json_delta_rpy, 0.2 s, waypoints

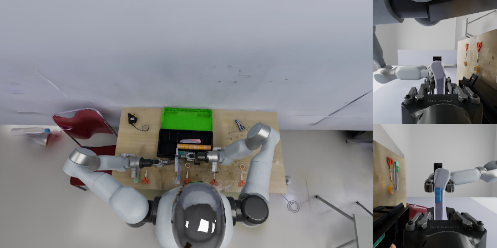R 287 84 203, 0 100 -1, 0 1 100, 26. L 249 114 206, 0 -100 1, 0 -1 -100, 42. Camera 34 32 1465, 35 0 -94, 1 -100 0

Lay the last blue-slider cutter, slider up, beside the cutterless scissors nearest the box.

{"right": {"position": {"x": -7.9, "y": -19.2, "z": 43.8}, "rotation": {"roll": -2.0, "pitch": 0.0, "yaw": 0.0}, "grip": 0.00}, "left": {"position": {"x": 0.5, "y": 32.0, "z": -3.8}, "rotation": {"roll": 1.7, "pitch": -0.1, "yaw": -0.2}, "grip": 0.43}}
